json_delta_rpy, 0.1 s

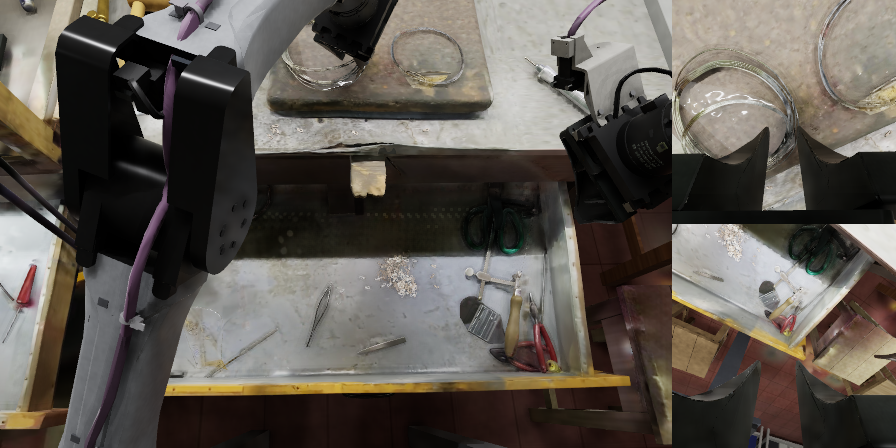R 291 -250 99, 21 13 -97, 50 -87 -1, 34. L 537 -2 57, 47 -25 -85, -50 -87 -2, 27. Camera 100 43 531, 37 -3 -93, -2 -100 2

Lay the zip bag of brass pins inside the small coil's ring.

{"right": {"grip": 0.40}, "left": {"position": {"x": -10.9, "y": 9.7, "z": 11.1}, "rotation": {"roll": 0.7, "pitch": -0.7, "yaw": -1.3}, "grip": 0.32}}
